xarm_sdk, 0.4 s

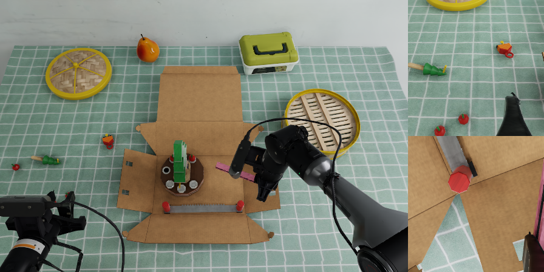R 272 -157 99, 0 2 -100, 93 -37 0, 15. L 200 299 203, 85 0 -52, 0 -100 -1, 35. Camera 0 -3 851, 47 0 -88, 0 -100 0
right.set_servo_cartesian([272.3, -156.7, 99.3, -179.8, -1.1, 68.3])
right.set_gripper_position(125)
left.set_servo_cartesian([200.0, 298.5, 203.5, -179.4, -58.6, -0.8])
left.set_gripper_position(297)

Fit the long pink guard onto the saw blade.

right.set_servo_cartesian([268.3, -101.3, 81.0, -181.4, 0.0, 81.7])
right.set_gripper_position(0)
left.set_servo_cartesian([200.0, 298.5, 203.4, -179.4, -58.6, -0.8])
left.set_gripper_position(305)
